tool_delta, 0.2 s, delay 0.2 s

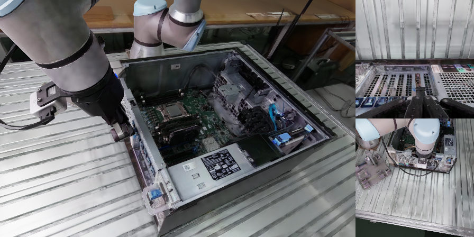R -51 344 256, 31 94 15, -43 0 90, 0. Camera 494, 12 74 66, 99 -16 0

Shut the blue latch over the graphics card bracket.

R498501505500500500500
